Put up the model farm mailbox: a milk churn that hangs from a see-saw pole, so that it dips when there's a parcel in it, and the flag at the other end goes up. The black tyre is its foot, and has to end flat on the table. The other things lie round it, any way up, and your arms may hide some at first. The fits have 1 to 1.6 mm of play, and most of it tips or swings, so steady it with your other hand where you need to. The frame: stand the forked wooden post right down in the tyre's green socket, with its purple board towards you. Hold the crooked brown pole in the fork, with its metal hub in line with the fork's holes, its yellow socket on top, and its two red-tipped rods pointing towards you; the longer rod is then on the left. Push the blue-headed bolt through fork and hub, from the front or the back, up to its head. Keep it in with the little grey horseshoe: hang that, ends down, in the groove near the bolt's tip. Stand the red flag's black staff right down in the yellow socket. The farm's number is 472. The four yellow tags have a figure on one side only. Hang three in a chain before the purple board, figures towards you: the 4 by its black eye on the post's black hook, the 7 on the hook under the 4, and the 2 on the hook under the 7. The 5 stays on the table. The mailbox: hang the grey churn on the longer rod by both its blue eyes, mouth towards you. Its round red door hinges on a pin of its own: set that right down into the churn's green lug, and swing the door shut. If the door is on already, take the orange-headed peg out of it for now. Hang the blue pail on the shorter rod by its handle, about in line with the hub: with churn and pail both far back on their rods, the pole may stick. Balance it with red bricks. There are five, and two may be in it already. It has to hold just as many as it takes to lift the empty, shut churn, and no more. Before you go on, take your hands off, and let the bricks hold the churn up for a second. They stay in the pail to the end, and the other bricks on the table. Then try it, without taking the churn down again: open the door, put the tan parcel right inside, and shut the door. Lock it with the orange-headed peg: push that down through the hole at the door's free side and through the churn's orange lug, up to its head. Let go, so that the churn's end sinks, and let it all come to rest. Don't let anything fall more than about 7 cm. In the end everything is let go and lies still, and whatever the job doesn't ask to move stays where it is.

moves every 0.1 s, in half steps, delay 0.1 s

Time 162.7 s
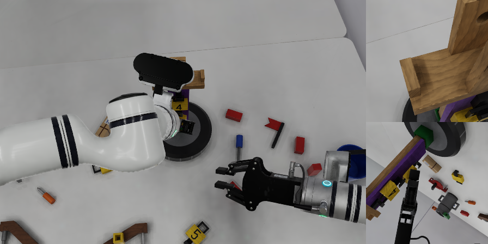C562 R516652300409530529495562421019e593611226 L497668336514587547596500471035e438583279

L508500500
L506500502
L504500502500496500490
L502500504500490500490
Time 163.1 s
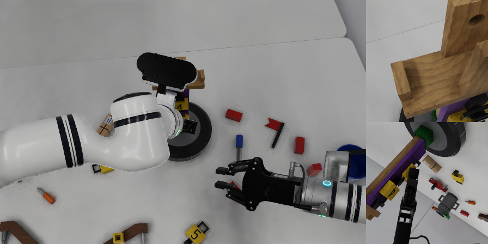C562 R516652300409530529495562421019e593611226 L499668337514587547596500472035e440583279

L502500502500488500490
L500500502500484500490
L500500502500478500490
L502500502500474502490
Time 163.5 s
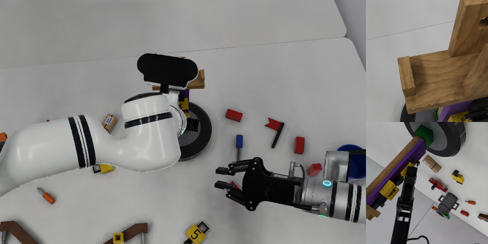C562 R516652300409530529495562421019e593611226 L499668338508587548599499485035e445582278

L502500500500474502490e548488496
L502500500500476502490e542486496
L500498504500478502490
L500500502500488500490
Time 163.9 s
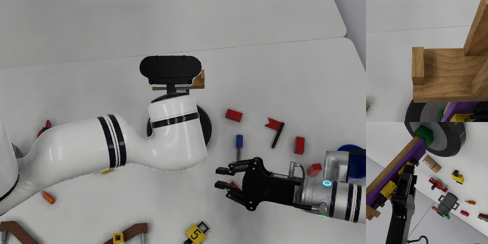C562 R516652300409530529495562421019e593611226 L498667338500588548600500502035e452581278

hold
L498508500
L498514500
L498510500
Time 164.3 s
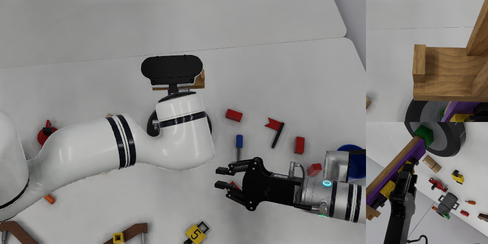C562 R516652300409530529495562421019e593611226 L499668338498588548600499505035e454581277

L498504500e504492502
Le504490502
hold
hold
